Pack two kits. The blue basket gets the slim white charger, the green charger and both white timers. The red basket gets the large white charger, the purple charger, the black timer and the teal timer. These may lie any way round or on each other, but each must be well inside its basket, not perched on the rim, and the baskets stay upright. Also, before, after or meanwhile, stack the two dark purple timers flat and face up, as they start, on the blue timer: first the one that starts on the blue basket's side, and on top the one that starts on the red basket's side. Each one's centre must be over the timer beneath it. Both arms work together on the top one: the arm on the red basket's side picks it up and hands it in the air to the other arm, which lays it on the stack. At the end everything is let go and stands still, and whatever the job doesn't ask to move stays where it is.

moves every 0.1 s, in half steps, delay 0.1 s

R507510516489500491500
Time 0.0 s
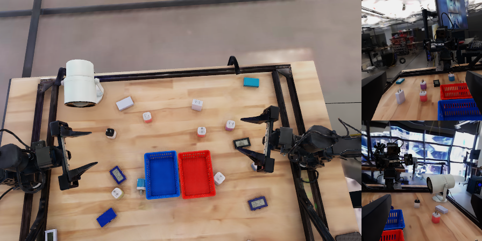C570 R540676305403486519521488597080 L440675294597487522523517404080

R512520535475498482500
R515526541468498476500
R517524541468498476500
R517524541470500476500
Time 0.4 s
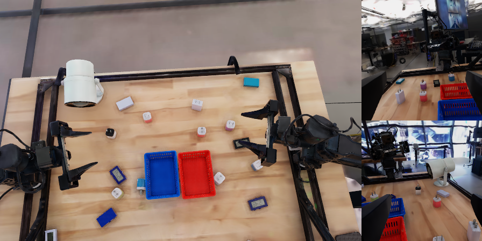C570 R543680312402503521521504598080 L440675294597487521523517404080

R517526541468502476500
R515526541468504476500
R515526543468504476500
R517526543470506476500
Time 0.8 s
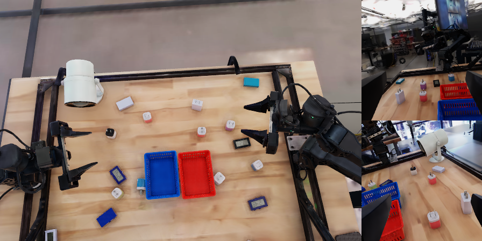C570 R546684320404521520524520595080 L440675294597487521523517404080

R517526543470508476500
R517526541470510476500
R517526543470510476500
R517526541472510476500
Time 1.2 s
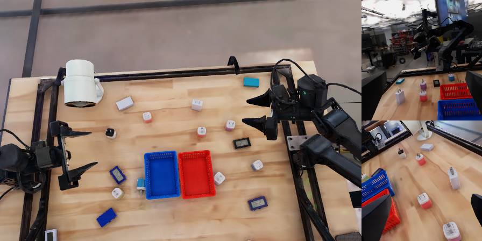C570 R550690329412543518536536586080 L440675294597487521523517404080

R517526543472512476500
R517526543472514474500
R519526543472516474500
R517526543474518476500
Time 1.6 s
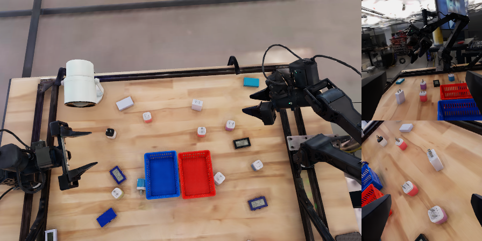C570 R554695337423562515550545574080 L440675294597487521523517404080

R517526543476518476500
R517524543476518474500
R519524543476520474500
R519526541476522474500
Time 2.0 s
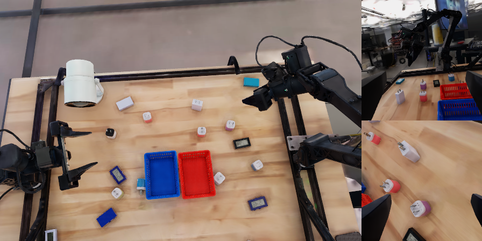C570 R557699345434574513564547561080 L440675294597487521523517404080

R519528541478522474500
R519526543480522473500
R519524543482522473500
R519524543482524473500
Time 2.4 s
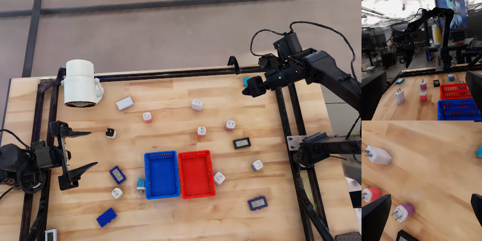C570 R561705354453588509582540541080 L440675294597487521523517404080

R519526543482524475500
R519526543484526475500
R519524543486526473500
R519524541486526471500
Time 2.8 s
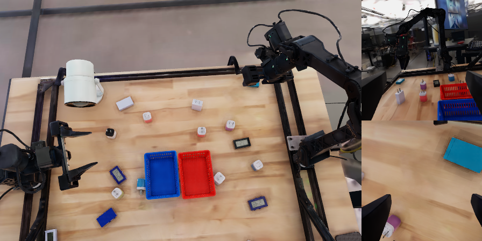C570 R565709363471596505594527522080 L440675294597487521523517404080

R519526543488526471500
R517524539490526475500
R516520533491522479500
R512516525493516482500
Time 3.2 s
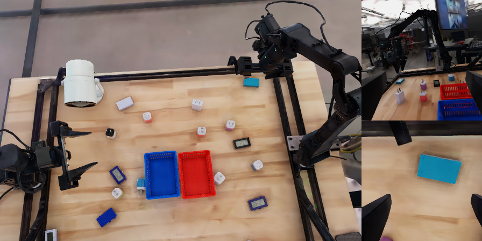C570 R568713370489599501599511504080 L440675294597487521523517404080

R507510514497510490500
R505508512499508492500
R505510512499508492500
R505510514499508492500
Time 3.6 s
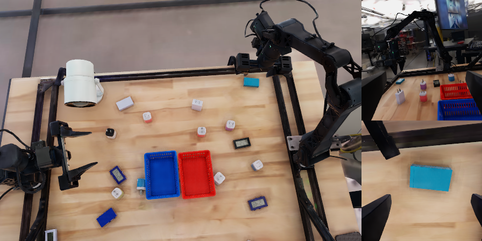C570 R569715373496600500600504498080 L440675294597487521523517404080

R505508510497508492500
R505506508496506494500
R505506508498506494500
R505506508498506494500
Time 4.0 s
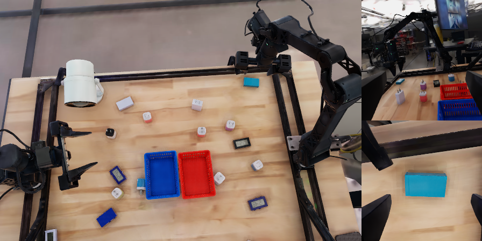C570 R570716375500600499600500494080 L440675294597487521523517404080

R505506510498506494500
R502504506
R502504500
hold
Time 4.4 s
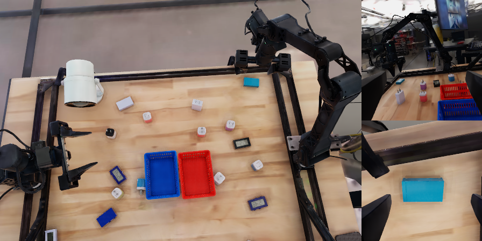C570 R571717376503600498600497491080 L440675294597487521523517404080

hold
hold
hold
R494516494 L503512518493500514474
R491528485 L506526534486500525474
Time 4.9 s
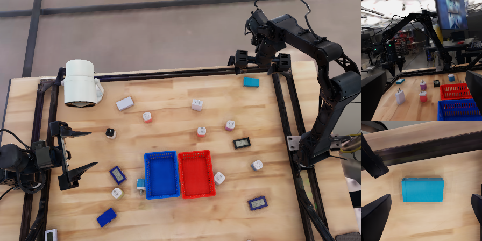C570 R571717376503600498600497491080 L440675294597488522523517404075

R487544483 L507530545484500533484
R487548485 L507532543484502533500
R493544489 L507532543484500533500
R498536494 L505532542484498533500
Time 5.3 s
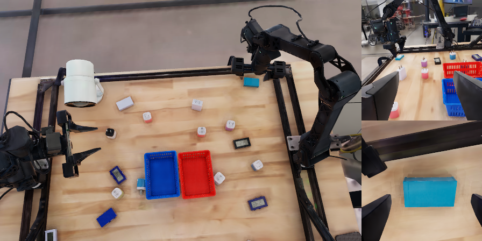C570 R568726373503600498600497491080 L441682303597515521519510402054

R500526498 L505530542484498531500
R498520500 L505528542484498531500
R500510500500498500460 L507530539486498531500
R500504498500498500460 L505530538486498531500
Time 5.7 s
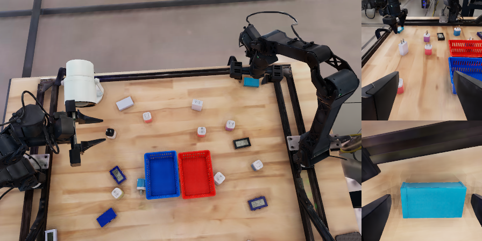C570 R568730373503600498600497491069 L442688312590538520520504402054

R500502498500498500460 L505528538486496529500
R500502500500500500460 L505524538488496527500
R500486498500500500460 L506526536488496527500
R500472498498500500460 L504526536488496527500
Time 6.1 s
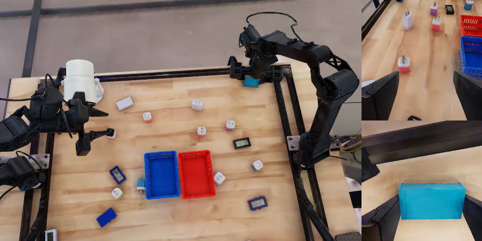C570 R568730373503600499600497491058 L443694319580558517522498403054

R496450496500492500490 L504526534488496527500
R493436489500486500490 L504524534488496525500
R485434481500476500490 L504522534490496525500
R480440471500470500490 L504522532490494525500
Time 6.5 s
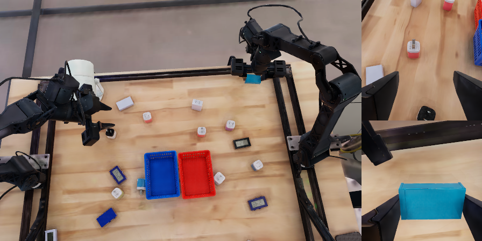C570 R567720371503600498600497498058 L444699325569571514525495403054

R471452458500466500490 L504522530490496523500
R465460452500466500490 L504522530491496521500
R462474445502468500490 L502520530493494522500
R460482443502468500490 L502520528492494524500
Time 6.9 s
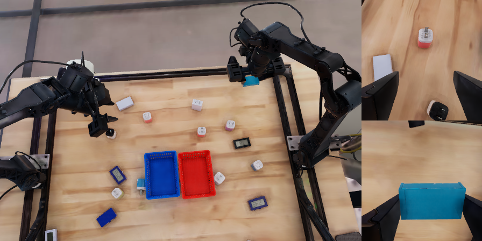C570 R560710362504600499597497523058 L445703332555583511530493405054

R460492439500466500490 L502520528493496522500
R460496439500466500490 L504518526493496520500
R460498439500468500490 L502518524493496520500
R460498441500468500490 L502518524495496520500
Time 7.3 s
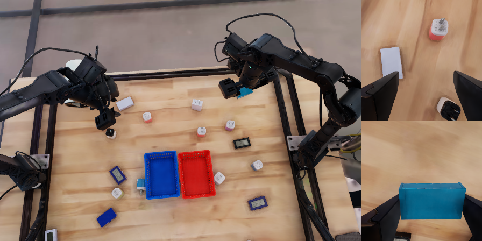C570 R553709352504600500591497542058 L445707336543590508533493406054

R458500439500466500490 L502516524495496520500
R458500439500466500490 L500516524495494518500
R460500439500468500490 L503516520495496516500
R460500441500468500490 L503516520495496516500
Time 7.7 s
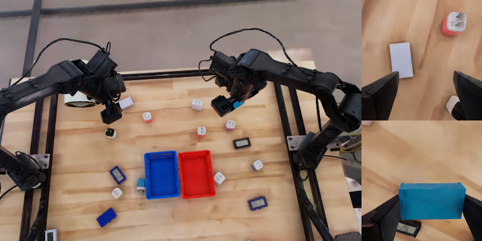C570 R544709338504600501577496563058 L446710341530595506537494407054

R460500439500468500490 L501514520495496516500
R458500439500466500490 L501514520495496516500
R458500439500466500490 L503512518497496514500
R460500439500468500490 L503512516497496514500
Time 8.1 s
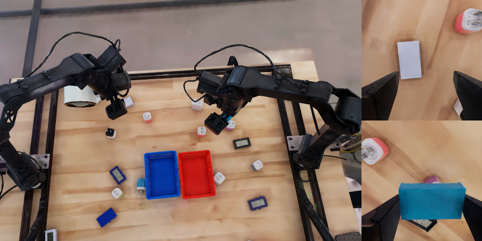C570 R536709327504600502561496579058 L446713345520598503539495408054

R458500439500468502490 L501510516497496512500
R458500439500466500490 L501510516497496512500
R458498439500466500490 L501510514497498512500
R460500439500468500490 L501510512497498512500
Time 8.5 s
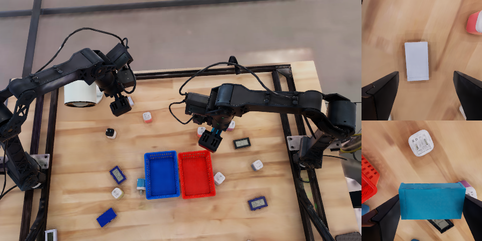C570 R529709316503600502544496590058 L446715348513599502542496409054

R460500439498468500490 L501508512497498510500
R458500439498468500490 L501508512497498510500
R460500439500466500490 L501508510497498508500
R460502441500466500490 L501506510497498508500
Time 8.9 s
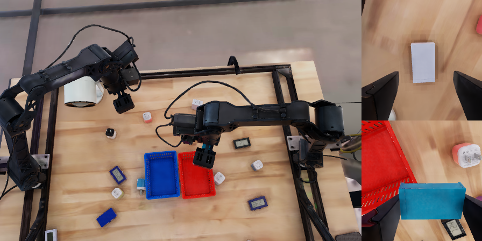C570 R519709303502600502521497598058 L447717350505600499543497410054

R476502464500480500490 L502504506
R478502468500484500490 L500502504
R476504466500482500490 L500504504500498502500
R474504462500480500490 L500504504500498504500
